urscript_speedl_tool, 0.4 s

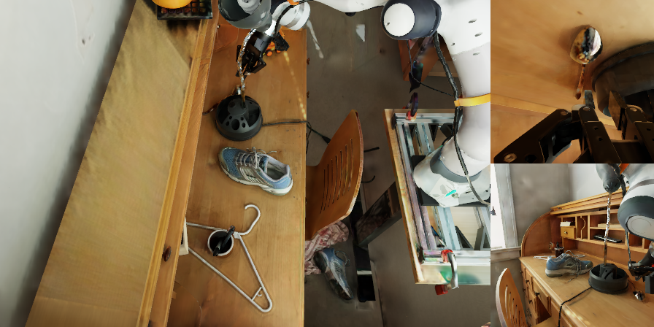R -32 969 837, -49 72 -49, 65 -8 -76, 18. Camera 1052, -2 90 44, 100 2 0

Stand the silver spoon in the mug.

speedl(in_tool([-0.005, -0.002, 0.106, 0.01, 0.00, -0.06]), a=5)
rq_move(200)
